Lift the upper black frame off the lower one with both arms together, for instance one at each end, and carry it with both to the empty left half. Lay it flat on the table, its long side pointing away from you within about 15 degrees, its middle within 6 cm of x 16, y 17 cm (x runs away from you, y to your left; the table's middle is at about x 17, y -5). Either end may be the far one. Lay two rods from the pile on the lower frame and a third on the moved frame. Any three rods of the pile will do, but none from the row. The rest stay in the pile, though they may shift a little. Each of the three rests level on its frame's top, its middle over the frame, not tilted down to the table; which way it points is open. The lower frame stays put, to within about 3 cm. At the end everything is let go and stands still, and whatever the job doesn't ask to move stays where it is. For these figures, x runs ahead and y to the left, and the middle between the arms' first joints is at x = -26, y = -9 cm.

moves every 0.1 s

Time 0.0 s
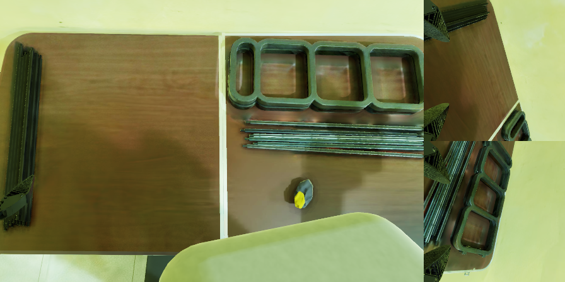C573 R624665302470557577594501535092e586659203 L405665288535558574590502456092e432648176

L502501502e500501501
L507503507501501498500e500503504
L514505514502503495500e501506510
L522507522503504493500e501509515
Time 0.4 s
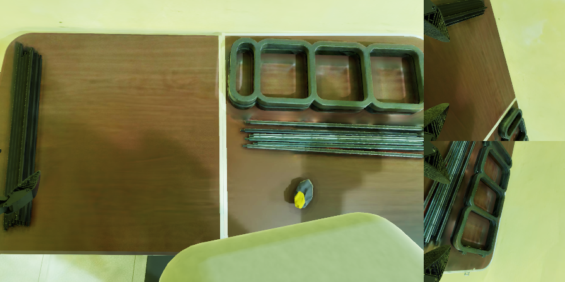C573 R624665302470557577594501535092e586659203 L409667292538555574589499454092e432649178

L531508529504506491500e502511519
L540509535504507489500e503513524
L548509540505508488500e503514529
L558506544505511487500e504514533
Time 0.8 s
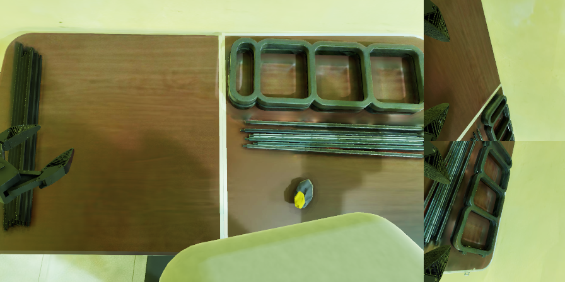C573 R624665302470557577594501535092e586659203 L425670306554544572583489445092e434654188

L566504546505513487500e504514538
L574500547505514487500e505512541
L583498545504515487500e507511543
L590494543504516489500e507508545
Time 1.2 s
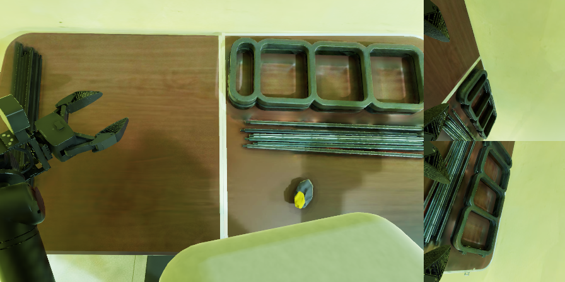C573 R624665302470557577594501535092e586659203 L456670324573528562568479430092e436659204

L596491538504518490500e508506548
L601489531503519492500e508502549
L602490523502520494500e509499550
L602490514503521496500e509496550
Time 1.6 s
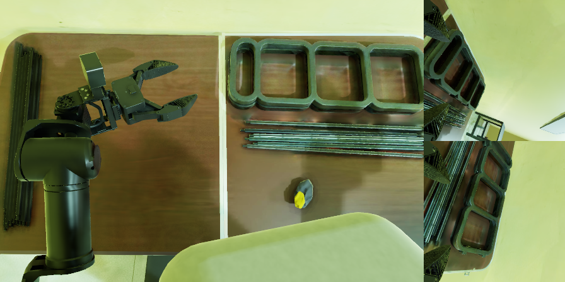C573 R624665302470557577594501535092e586659203 L491667335588518545548476416092e439660221

L599493507502520499500e509492549
L594498499501520503500e509489548
L587503493502519505500e509486546
L577509488502518507500e508484543
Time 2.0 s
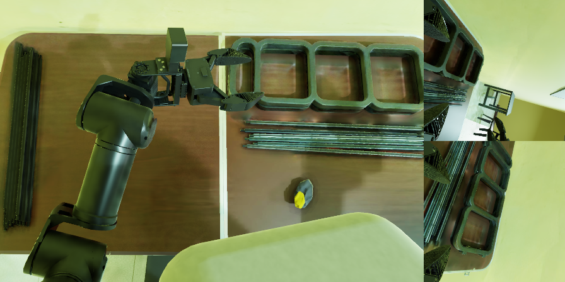C573 R624665302470557577594501535092e586659203 L533666335597520517521480404092e443655243

L566517485502517510500e507482541
L554523486503515512500e507480539
L541529487503513514500e506479535
L529534490503511515500e505478532
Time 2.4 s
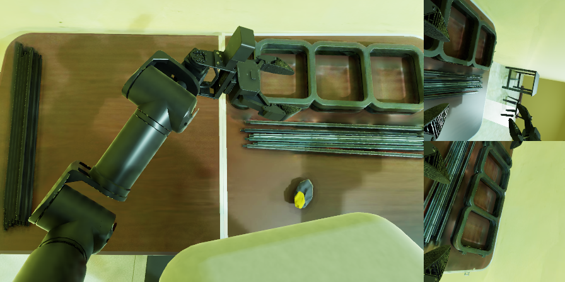C573 R624665302470557577594501535092e586659203 L553676329594535499505485401092e447647258

L517536494504509515500e504478529
L506537499505507516500e503478526
L497536504505506516500e502479523
L490533508505504515500e502479521
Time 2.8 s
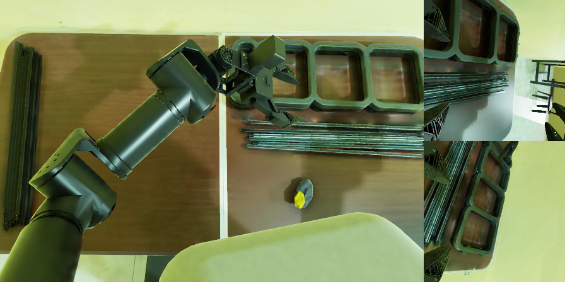C573 R624665302470557577594501535092e586659203 L556688329585552494498491400092e448639267

L485530512505503514500e501481517
L482526513505502512500e501484514
L483520514504501510500e501486512
L484516511503501509500e501488509
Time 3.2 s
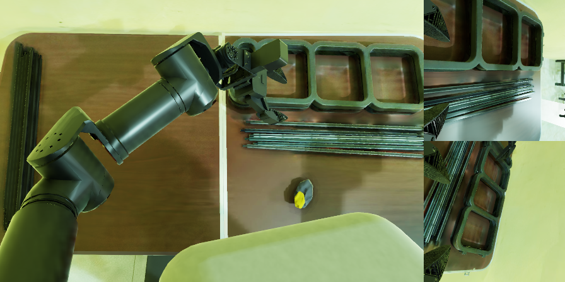C573 R624665302470557577594501535092e586659203 L549699335574567496496498400092e449632273

L487511510503500506500e500491507
L492506506502500503500e500495504
L495504503e500498501
L498501501
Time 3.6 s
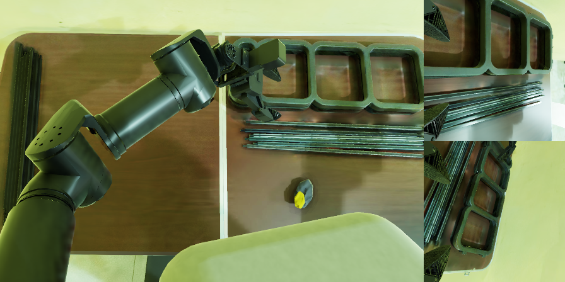C573 R624665302470557577594501535092e586659203 L547701337571570497496500400092e448630275

hold
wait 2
R500501503e500500501
R499502510501502501500e500500503
R498505520502503502500e499500506
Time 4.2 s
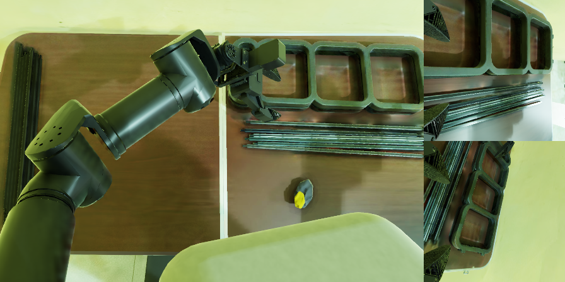C573 R624665304472556578594501533092e586659203 L547702337571570497496500400092e448630275

R495508528502504502500e499501509
R493512535502506503500e498501511
R490514539501506504500e498501514
R487519542500506504500e498500516
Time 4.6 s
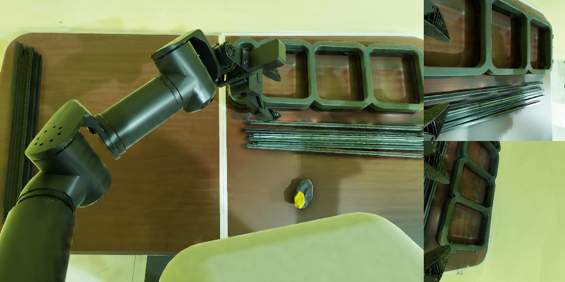C573 R623670320478553582597504523092e585659208 L547702337571570497496500400092e448630275

R485521543499507503500e498500516
R482525541498508503500e497500516
R479527539496508502500e497499517
R476531534494507501500e497499517
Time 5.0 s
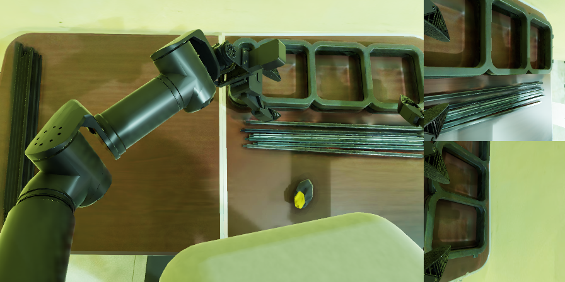C573 R617681336488556582599508509092e584659215 L547701337571570497496500400092e448630275

R475531529494506499500e497499517
R476531523493505498500e497498515
R476530518492505498500e497498515
R478527513492504497500e497498514
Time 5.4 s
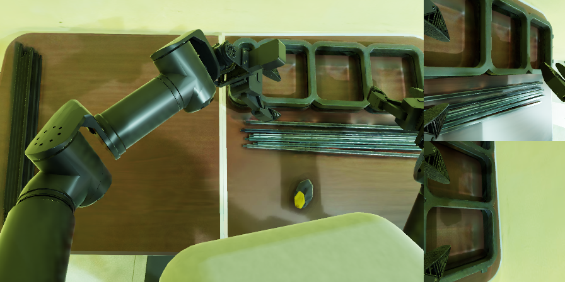C573 R609694345497565576600505499092e583658221 L547701337571570497496500400092e448630275

R481523509493503496500e498498512
R485519506494502496500e498498509
R488514503495501497500e499499507
R493508502497501498500e499499504
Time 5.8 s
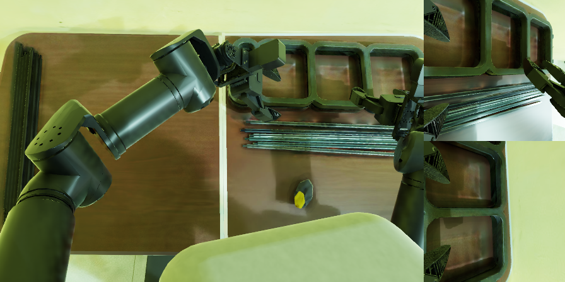C573 R604701347504571571600500495092e582658224 L547701337571570497496500400092e448630275

R497502501e500500501
hold
hold
hold
hold
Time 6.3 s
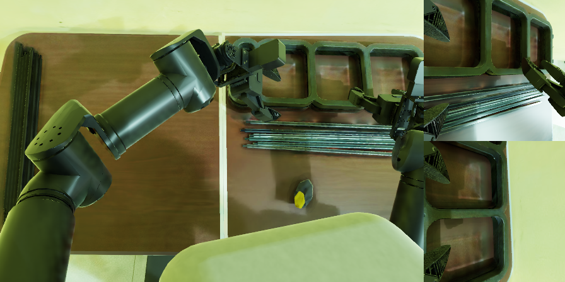C573 R604702347504571570600499495092e582658225 L547701337571570497496500400092e448630275

R499505500500499500460 L499504500500500500460
R499509500500499500460 L498509501500500500460
R500512498500499501460 L497512501499500501460
R499511497500500501460e510499493 L498511499499500501460
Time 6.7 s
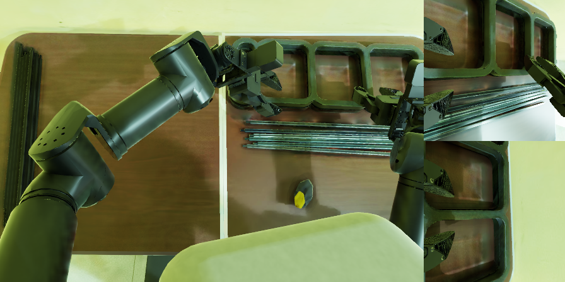C573 R603704347503570571600500496049e583658224 L546704337571571497496500400050e449631275

R501510497499500500460e512499494 L499509500500500500460
R502506498499499499460 L499506500500500500460
R499503499500500500470 L499504499499499500469
R499501499500500500485 L501501499500499500484
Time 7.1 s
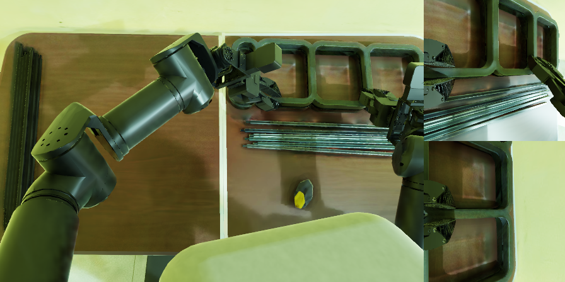C573 R604706347503571571600499496016e586657223 L545706337570571497496500400016e450631274

R499501499500500500485e509498497 L501501499500500500485
R499501499500500500485e512498497 L501500499500500500485
L500500500500500500485
hold
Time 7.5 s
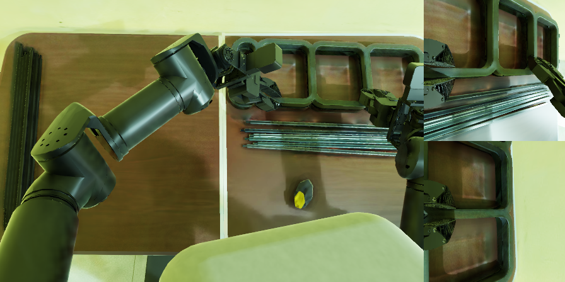C573 R604706347503571571600499496016e588657222 L545706337570571497496500400016e450631274

hold
R499500499 Le498495503
Re509498499 Le498495504
R499494500e511497500 L500494500
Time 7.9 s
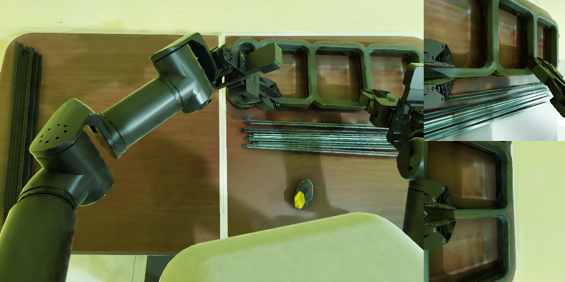C573 R604705346504571570600499496016e590656221 L545706337570571497496500400016e449630275

R499488500 L501488500
R499483501 L501484502
R500481503 L501482503
R500485503 L501485503
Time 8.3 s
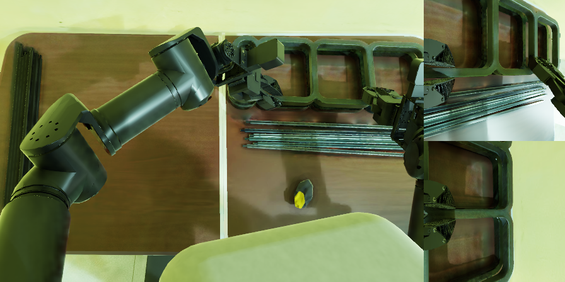C573 R603701346504571570600499496016e591656222 L545701337570571497495500400016e447628276

R500491503 L501491503
R500496502e505498500 L501495502
R500497501e505498500 L501497502
R500498501 L502497502
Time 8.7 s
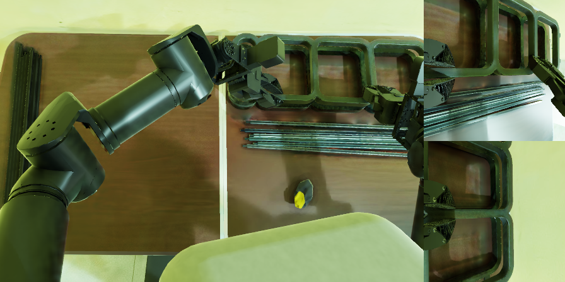C573 R603700346503571570600499496016e593655222 L545700337570571497495500400016e446628276

R500498501 L502498501
R500498501 L501498501
R500498501 L501498502
R500498501 L501498501
R500498501 L501498501
L501498501
L501498501
L501498501
L501498501
L501498501
L501499501
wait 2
R495500499500498501490 L497499496500498499490
R491500498500496501490 L493499492500496499490
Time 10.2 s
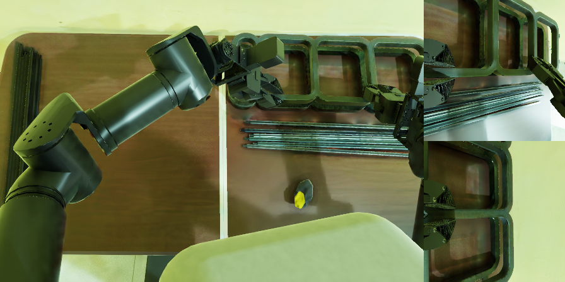C573 R603699346502571571600500497016e593655222 L545699336571571499498500400016e444628275

R487501497500496500490 L490500489500496500490
R486502496500496500490 L489501489500496500490
R487502497500495500490 L490501489500496500490
R487502497499495500490e509497497 L490501488500496500490
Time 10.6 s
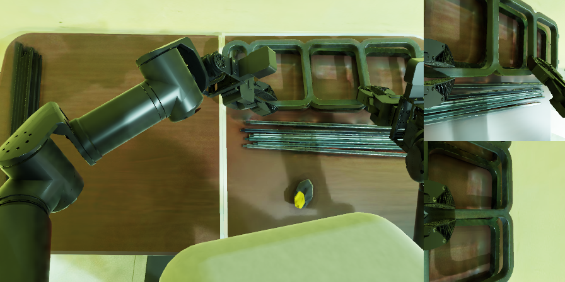C573 R598699345498570571600500503016e594655221 L541699332571571503504500400016e436631272

R487501497499496500490 L489501488500496500490
R490501497500497500490 L493501492
R490501497500497500490 L493501491500498500490
R488501497500496500490 L491501490500496501490
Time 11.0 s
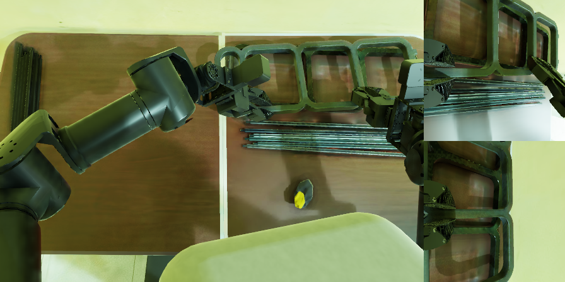C573 R594699345495571571600500508016e596654220 L537699328571571506508500400016e431632269

R486501497500495500490 L490501488500496500490
R486501497499495500490 L490501488500496500490
R486501496499495500490 L490501488499496500490
R486501497500495500490 L490501488500496500490
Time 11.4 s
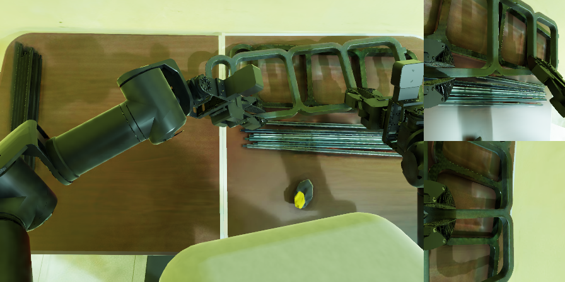C573 R589699344490571570599500514016e598654219 L534699324570570510515500401016e425634265

R486501497500495500490 L489501488500496500490
R489502497500497500490 L492501491
R490501498500497500490 L493501492500497501490
R488501497500496500490 L492501490500496501490
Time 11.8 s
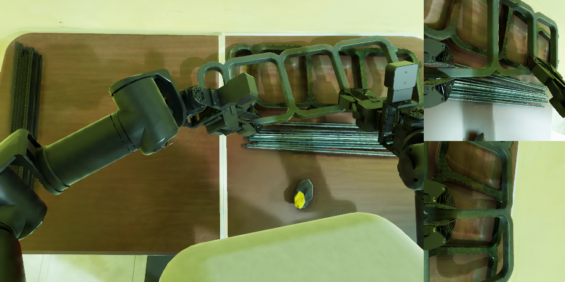C573 R585699343487571570598500519016e598654219 L531699320569571514520500402016e421635261

R485501497500495500490 L490501488500496500490
R484501497500495500490 L489502488500495500490
R484501497499495500490 L490501488500495500490
R485500497500495500490 L490501488500496500490
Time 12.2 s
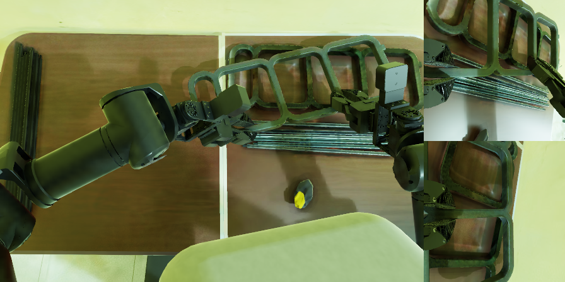C573 R579699342482571568597500526016e599653219 L527699316568571519526500404016e417636256

R486500498500495500490 L491501489500496500490
R485501497500495500490 L490501489500496500490
R484501497500495500490 L490501489500496500490
R484501497500495500490 L490501489500495500490
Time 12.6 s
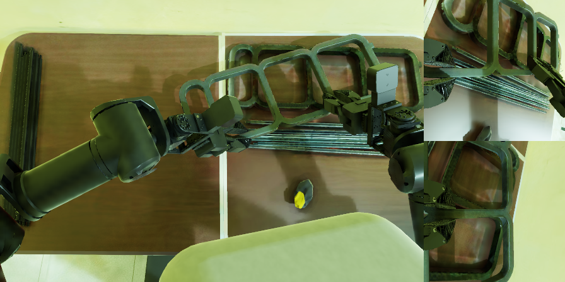C573 R574699341478571567595500532016e600653219 L523699311567571523532500405016e413637251

R484501498500494500490 L490501489500495500490
R483500498500494500490 L490501489500495500490
R483501497500495500490 L489501489500495500490
R486501498500496500490 L491501491500496501490
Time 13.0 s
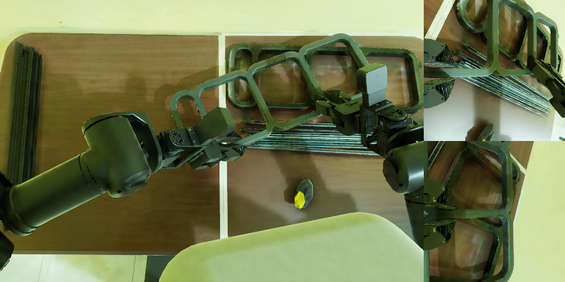C573 R568699340473571565592500539016e601652220 L519699307565571528539500408016e409638246

R487501498500496500490 L492501492500497501490
R485500499500495500490 L491501492500496500490
R483501498499494499490 L490502490500495500490
R483501498500495500490 L490501490500495500490
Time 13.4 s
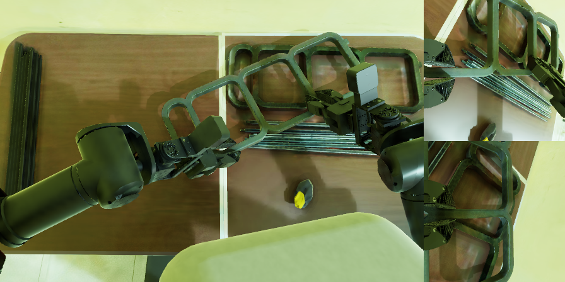C573 R562699340469571564590499545016e602652221 L516699304563570532545500411016e406638241

R484502498500495500490 L490502490500496500490
R484503497499495500490 L491502490500496500490
R485502498499495500490 L492501491500496500490
R485501498500495500490 L492501491500496500490
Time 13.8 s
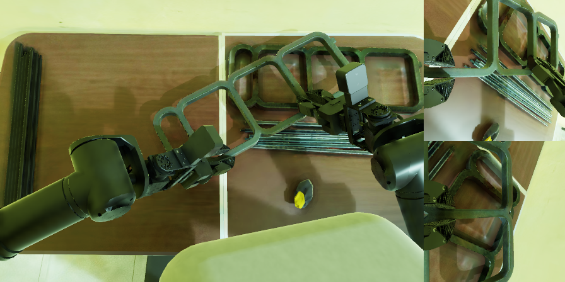C573 R556699339465571561586500550016e602651223 L512699300561570536550500414016e403637237

R484502498500495500490 L491501491500495500490
R484502498500495500490 L491502491499495501490
R484502498500495500490 L491502492500496501490
R484501498500495500490 L491501492500496500490
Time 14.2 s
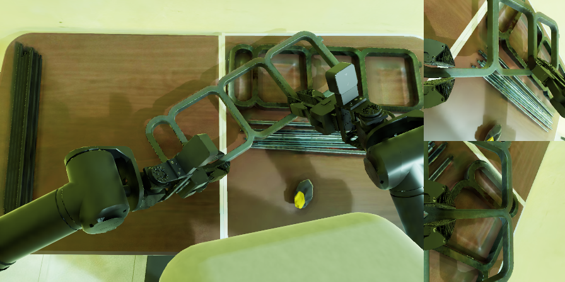C573 R550700339461570559583499556016e602651224 L509700297559571540556500417016e401637232

R484502498499495500490 L491502491500495500490
R484502498499495500490 L491502492500495500490
R489502499500497500490 L494501495
R489502499500497500490 L494501495500498501490
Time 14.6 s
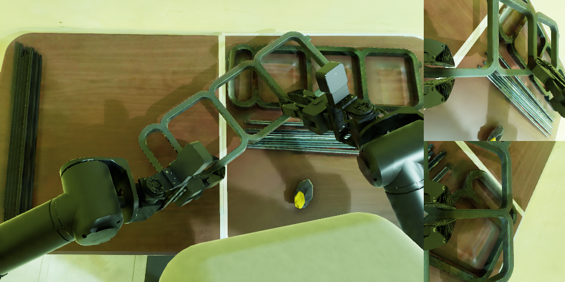C573 R545700338457571557580500560016e602650227 L506700294556571543561500420016e399636228

R486502499500496500490 L493501494500496500490
R484502499500495500490 L492502493500496500490
R484502498500495500490 L492502493500496500490
R484501498500495500490 L492501493500496500490
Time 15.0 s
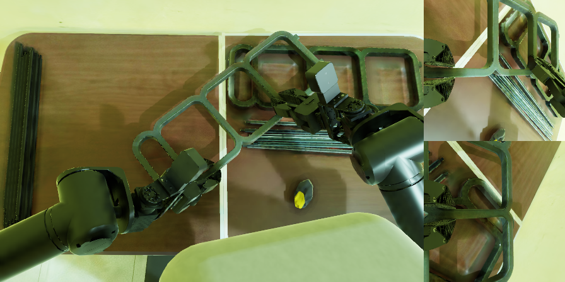C573 R540700338454570554576500565016e601650229 L503700292554571546565500424016e397635225

R484502498499495500490 L491502492500495500490
R483502499500495500490 L491502493500495500490
R488502499500497500490 L494502495500497501490
R489502499500497499490 L494501496500497501490
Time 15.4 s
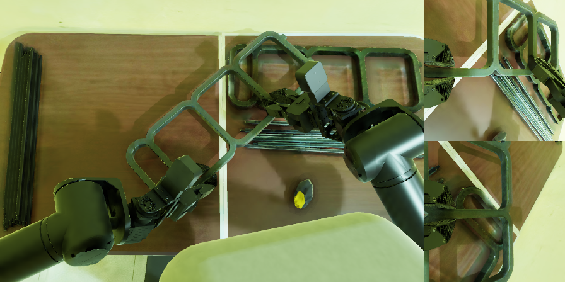C573 R534700338451570551572499569016e600649231 L501700290551571549570500428016e395633222

R486502499500496499490 L493501495500496500490
R484502499499495500490 L492502494500496500490
R484503499499495500490 L492502494500496500490
R484502499500495500490 L492502495500496501490
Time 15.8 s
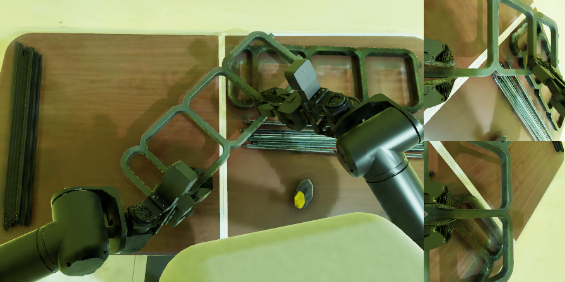C573 R528701338448571548568500574016e599649234 L498701288548570552574500432016e394632219

R484502499500496500490 L492502495500496501490
R484502499500496500490 L492502494500496500490
R488502499500496500490 L493502496
R488502499500496500490 L494502496500497500490
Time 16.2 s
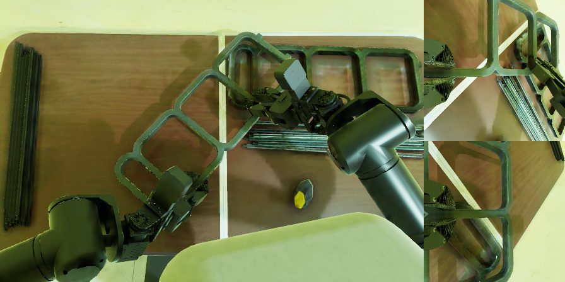C573 R523701338445571545564499577016e597648237 L495701286545570554577499436016e393631217

R486501500500496500490 L493501496500496501490
R485502500500496500490 L493502496500496501490
R485502500500496500490 L492502496500496500490
R484502499499495499490 L492502496500496500490
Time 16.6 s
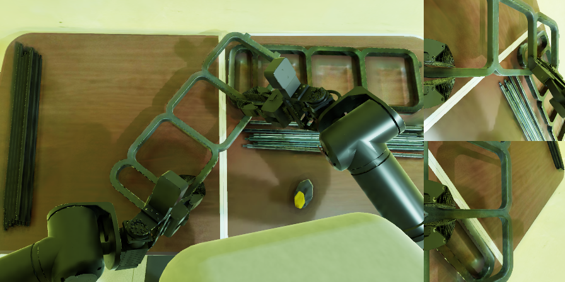C573 R517701338443571542559500581016e595648240 L493701284542571557581499441016e392630214

R484502500500495499490 L492502496500496501490
R484502500500496500490 L492502496500496501490
R489503499499497500490 L494502496
R489502500500497500490 L494502497500497500490
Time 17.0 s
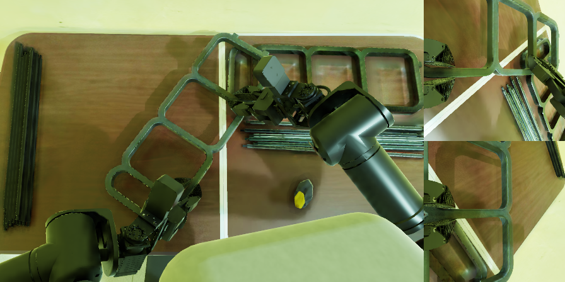C573 R512702338441571539555500584016e593647243 L490702283539571559584499445016e391629213

R486501500500496500490 L493502498500496500490
R485503499500496500490 L493503497500496501490
R484502500500495500490 L492502497500496501490
R484502500500495499490 L492502497500496501490
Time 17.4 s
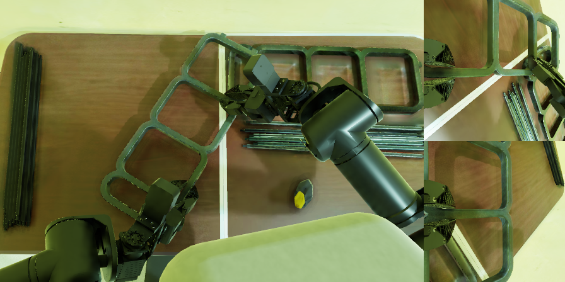C573 R506702338439571535550500587016e591646246 L488702282535571561587499451016e391628211

R485502500500496499490 L493502497500496500490
R485502499500496500490 L493503497500496500490
R489502500500497500490 L494502498
R489502500500497500490 L494502498500498501490
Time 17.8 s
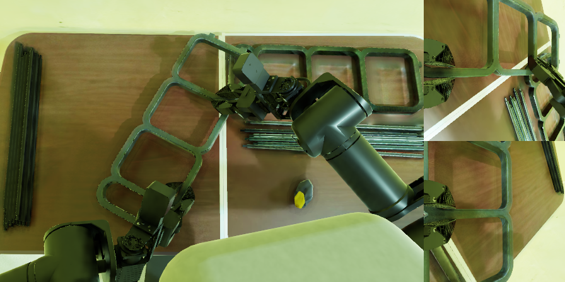C573 R501703338437571532545500589016e588645249 L485703282532571563589499455016e391627209

R486502500500496500490 L493502498500497501490
R484502499500495500490 L493502497500496500490
R484502499500495499490 L493502497500496500490
R485502500500496499490 L493503498500496501490
